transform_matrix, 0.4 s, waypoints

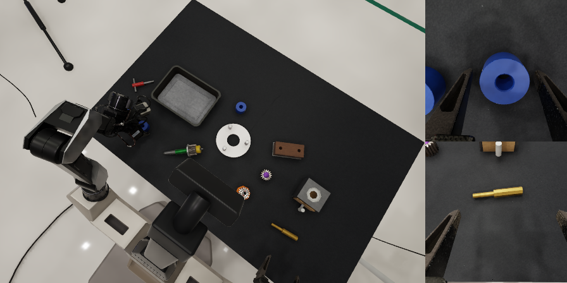R 143 -332 131, 88 -1 -48, -1 -100 0, 97. L 243 356 21, 34 -10 -94, -31 -95 -1, 60. Camera 208 -21 855, 18 13 -98, 59 -80 0
right matrix: 0.478 -0.011 0.878 0.143 -0.004 -1.000 -0.011 -0.332 0.878 0.002 -0.478 0.131; gripper: 0.097
left matrix: 0.888 -0.314 0.336 0.243 -0.298 -0.949 -0.100 0.356 0.350 -0.011 -0.937 0.021; gripper: 0.060

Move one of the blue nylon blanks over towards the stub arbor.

left matrix: 0.887 -0.310 0.341 0.244 -0.295 -0.951 -0.098 0.356 0.354 -0.013 -0.935 0.018; gripper: 0.017
